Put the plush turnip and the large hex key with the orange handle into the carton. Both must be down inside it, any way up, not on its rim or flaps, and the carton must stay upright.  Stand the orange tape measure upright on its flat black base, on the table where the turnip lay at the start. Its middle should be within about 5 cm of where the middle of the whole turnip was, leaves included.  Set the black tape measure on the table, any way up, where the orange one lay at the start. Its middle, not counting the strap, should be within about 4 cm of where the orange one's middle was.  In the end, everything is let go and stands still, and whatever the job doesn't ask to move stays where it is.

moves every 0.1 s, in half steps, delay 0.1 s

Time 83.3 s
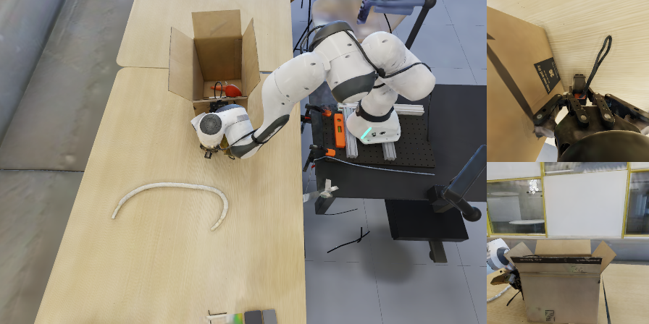C562 R465786421491594533484532407035e565653409

R503520503
R503520503
R503520503
R504520504
R506520503
R506520503
R506506500
R506492500
R506468494500500500490
R507444490
R518422479497502500490
R532402467494502500490
R560408456492504500490
R589424447490506499490
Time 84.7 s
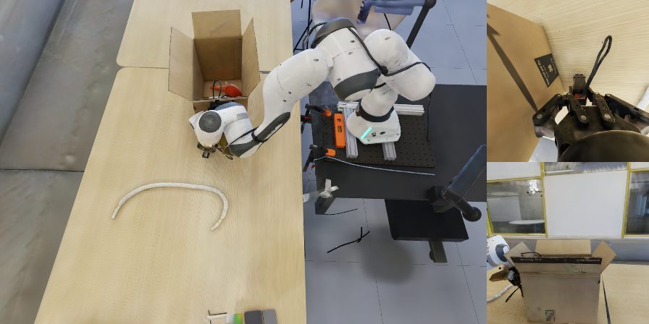C562 R463780418488594531484529406035e567650409

R625444435484510499490
R648458427480514500490
R669468422475516503490
R683472425472518506490
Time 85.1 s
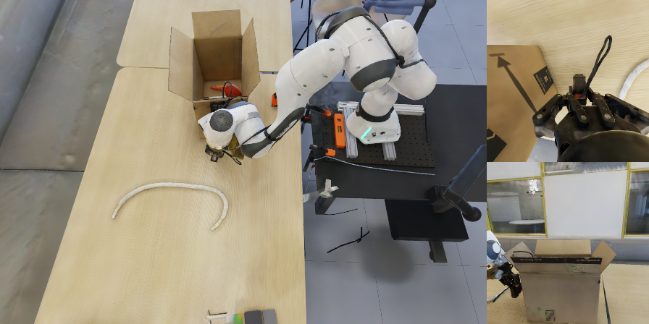C562 R472775410489596526482524405035e573642409

R682474441470518504490
R678474456470516504490
R653478473475514503490
R631484486477514503490
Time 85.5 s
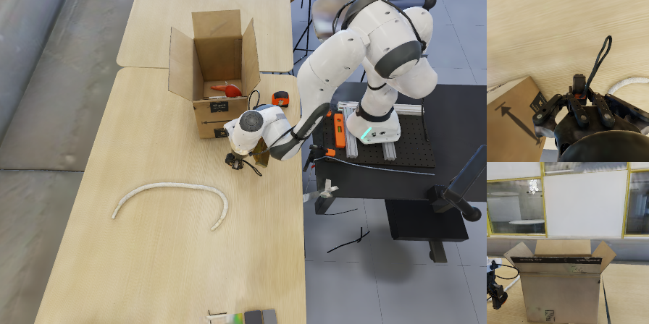C562 R495776398487598513476510403035e584632411

R599498494484512502490
R576512497487510502490
R554520497492508500490
R538524498494508500490
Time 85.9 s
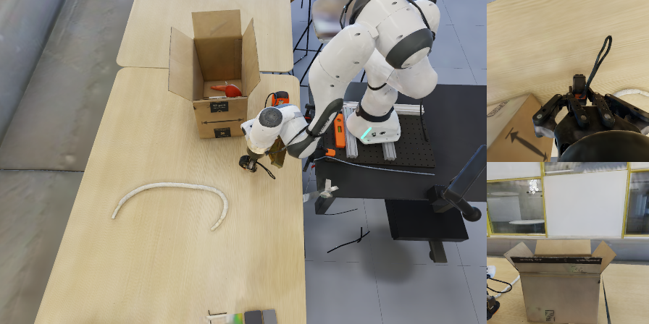C562 R507778397486599507473503404035e587628414

R524524501494506500490
R516524501
R513520501
R511514503
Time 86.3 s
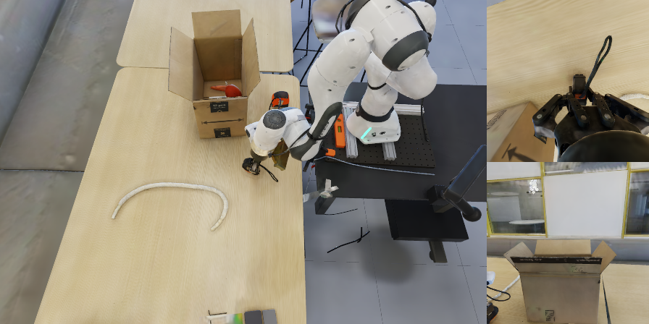C562 R510783396486599505470501404035e585630413

R510506501
R508502500
R506496500500500500527
R506494500500500500527
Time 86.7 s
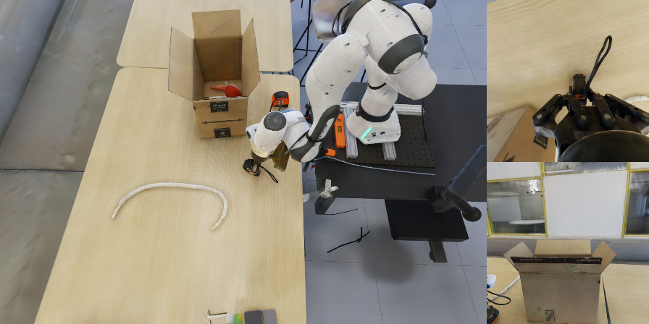C562 R511786397486599505470500405035e584631413

R506494500500500500527
R506494500500500500520
R507494501500500500512
R507494501
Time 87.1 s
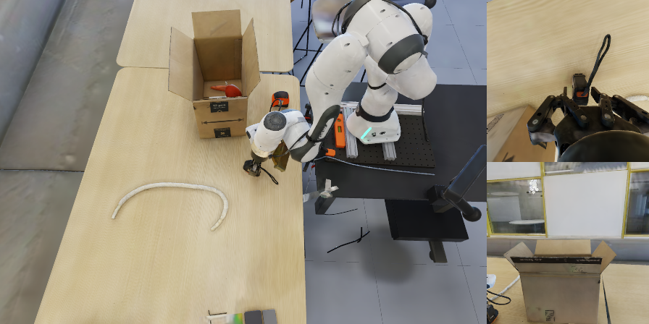C562 R510786396486599504470500405060e583631413

R507494501
R508494500
R508494500
R507494501
R507494501
R506494503
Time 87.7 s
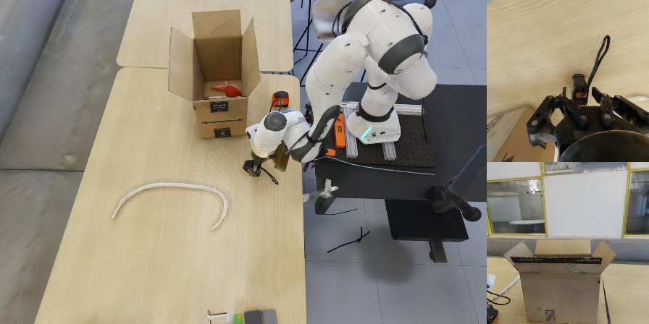C562 R511786396486599504470500405062e584631413

R506494503
R503496503
hold
hold
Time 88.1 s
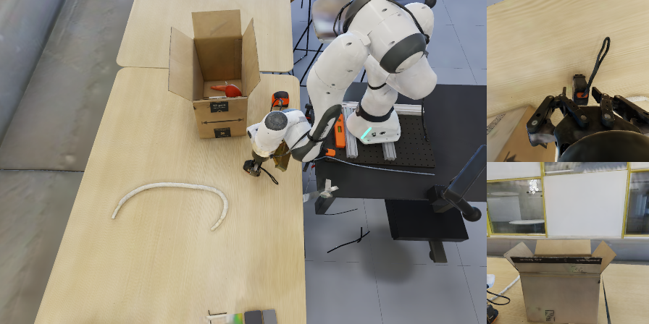C562 R511785396486599504470500405062e584631413

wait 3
R501486499
R504472499
R508444497
R516422496
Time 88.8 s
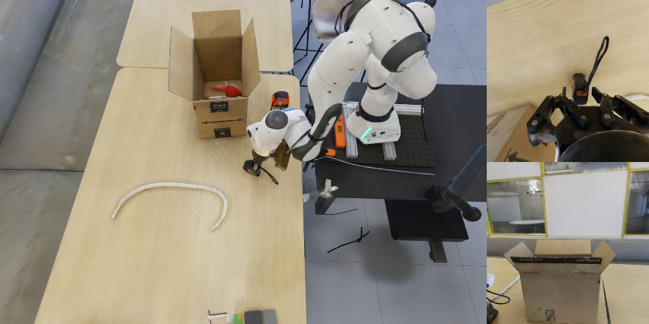C562 R511783396485599504470500405062e586629414

R523400494
R527384496
R528390497
R527402501
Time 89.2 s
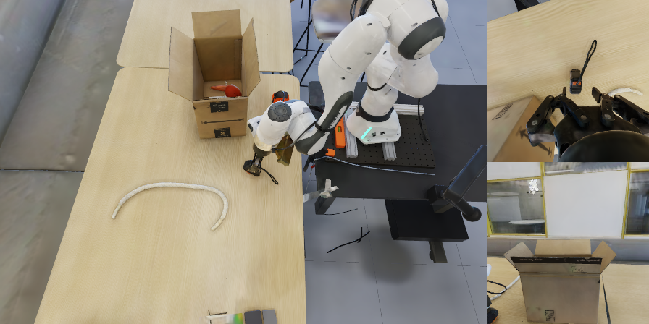C562 R512771395485599504471499404062e594623418

R523436503
R516464507
R510486507
R506496508
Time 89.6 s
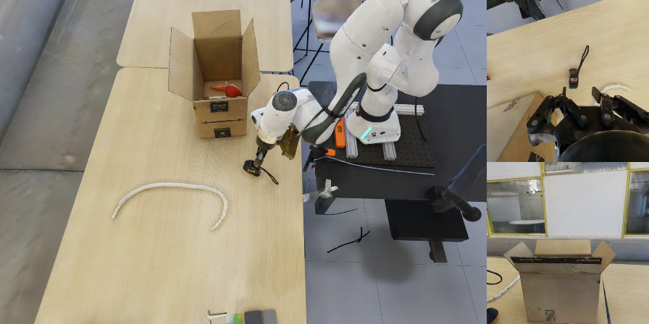C562 R514761394485599502471498404062e602618426

R501500507506502497500
R500498506
R497496503
R494496500
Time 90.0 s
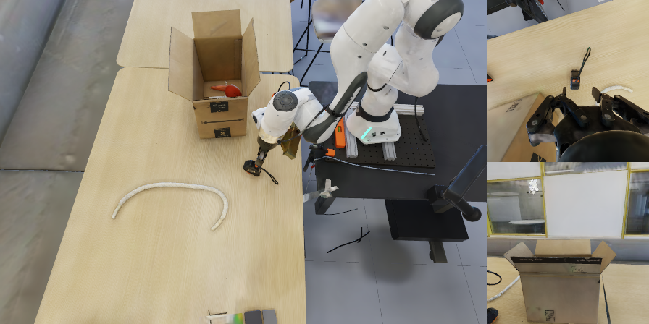C562 R515761395487599504470500404062e602618426

R493494499
R493496499
R496498499
hold
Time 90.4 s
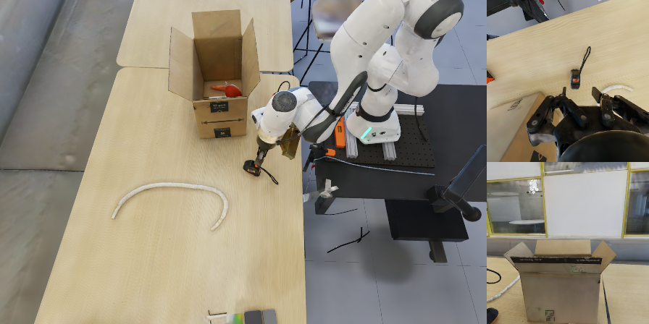C562 R515760395487599505470501405062e602617426

hold
hold
hold
hold
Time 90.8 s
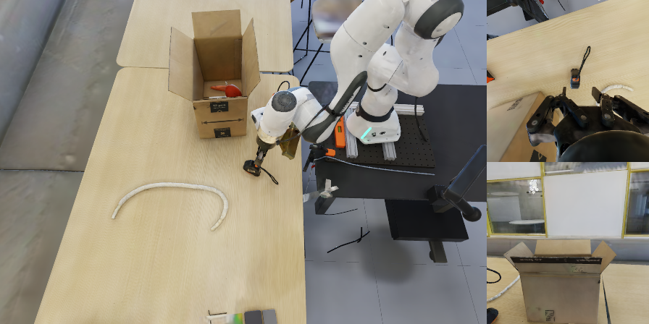C562 R515760395487599505470501405062e602617426

hold
hold
hold
hold
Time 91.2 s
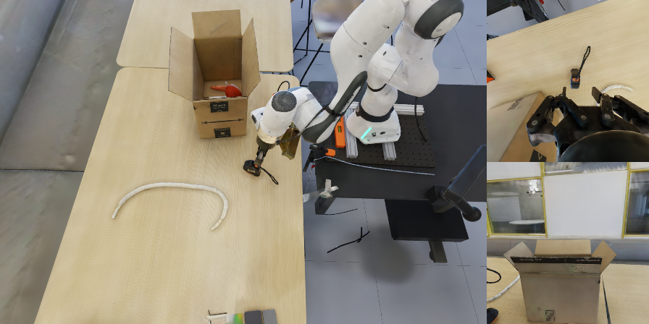C562 R515760395487599505470501405062e602617426

hold
hold
hold
hold
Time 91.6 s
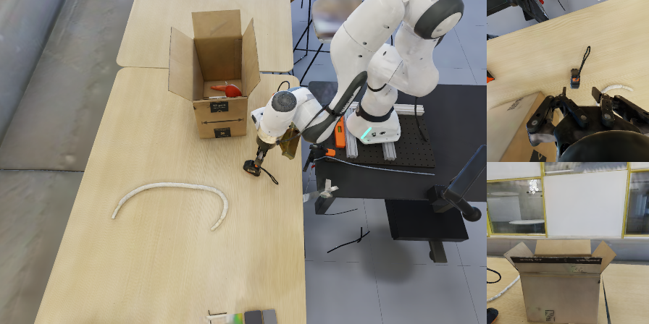C562 R515760395487599505470501405062e602617426

done
